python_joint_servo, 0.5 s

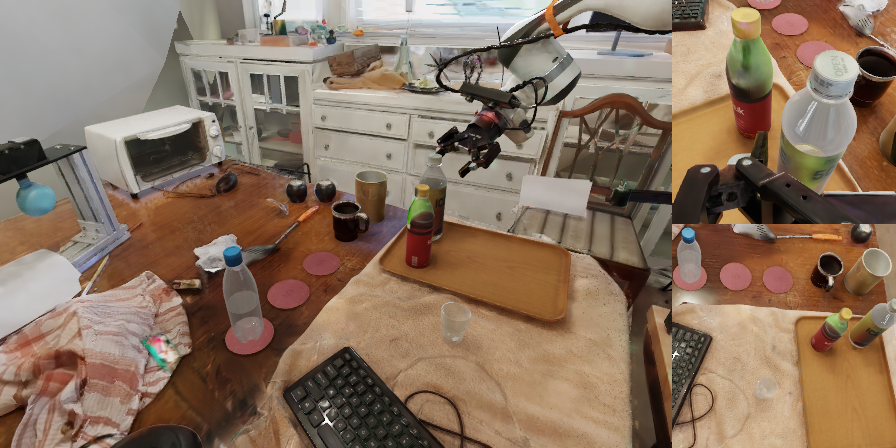R joints -58 31 17 -100 47 108 52, 573 -274 192, 41 71 -57, 87 -49 1, 85. Camera 378 525 532, 45 -72 -53, -85 -52 -2
arm.servo_j([-1.011, 0.539, 0.298, -1.741, 0.823, 1.889, 0.915])
arm.gripper.move(0.085)

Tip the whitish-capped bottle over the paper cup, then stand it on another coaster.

arm.servo_j([-0.947, 0.611, 0.313, -1.787, 0.862, 2.023, 0.870])
